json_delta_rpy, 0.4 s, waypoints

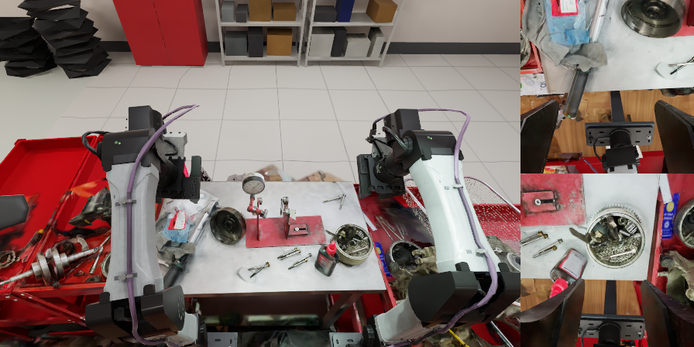R 316 -229 275, 42 2 -91, 1 -100 -2, 50. L 276 268 310, 44 -2 -90, -2 -100 1, 87. Camera -93 64 829, 65 0 -76, 0 -100 0

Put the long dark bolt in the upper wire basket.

{"right": {"position": {"x": 52.0, "y": 45.5, "z": -49.1}, "rotation": {"roll": -0.3, "pitch": 2.4, "yaw": -3.7}, "grip": 0.44}}
